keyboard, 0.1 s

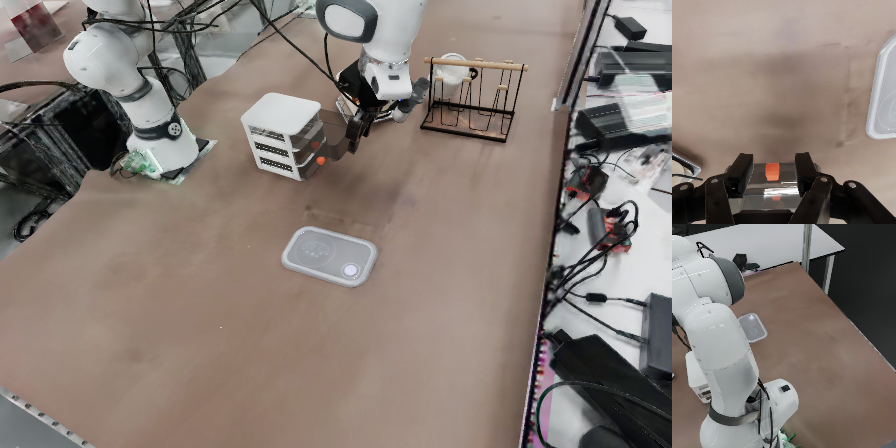R -16 579 753, -28 95 13, -49 -3 -87, 45. Camera 708, -9 75 65, 99 12 0

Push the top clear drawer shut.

> a14 w8 x1
